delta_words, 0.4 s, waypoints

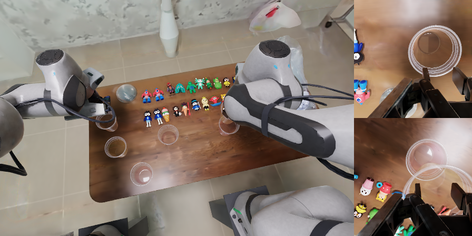R 222 659 311, 0 100 0, -75 0 -66, 49. L -333 711 337, 0 100 1, -98 0 -19, 40. Camera 852, 0 92 39, 100 0 0

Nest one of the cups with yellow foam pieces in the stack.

R right 2 near 1 tipaway 0 open 1 L left 1 away 2 ccw 1 open 1
